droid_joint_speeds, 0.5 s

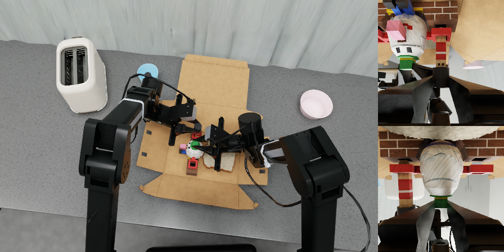R joints 17 128 55 34 -58 -36, 368 15 100, 13 93 -34, -99 14 1, 18. L joints -12 137 98 -43 59 85, 418 15 119, -13 -85 -52, 99 -16 1, 24. Camera 60 52 956, 40 -2 -92, -2 -100 1

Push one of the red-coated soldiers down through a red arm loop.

[0.00, 0.00, 0.00, 0.01, 0.00, 0.00, 1.00, 0.00, 0.04, -0.01, 0.05, 0.00, 0.00, 1.00]
